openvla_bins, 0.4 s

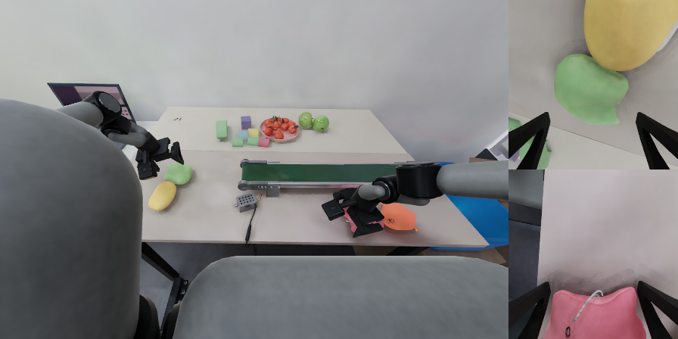R 281 155 542, -5 71 70, -25 -69 68, 88. L -296 -16 626, 21 54 81, -96 27 7, 89. Base. Camera 515, 0 -70 -72

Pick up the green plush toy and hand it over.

127 122 124 129 128 127 254 143 144 151 129 127 128 255 128 128 128
